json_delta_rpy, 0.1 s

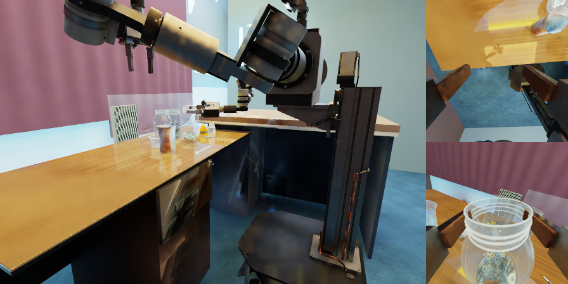R 552 -14 185, 91 42 -2, 42 -88 23, 70. L 422 452 362, 1 1 -100, -5 -100 -2, 74. Camera -160 1014 290, 47 -85 -23, -88 -48 0

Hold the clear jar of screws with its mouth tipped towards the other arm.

{"right": {"position": {"x": -3.4, "y": -22.4, "z": 3.7}, "rotation": {"roll": -2.8, "pitch": -2.1, "yaw": 0.1}, "grip": 0.40}}
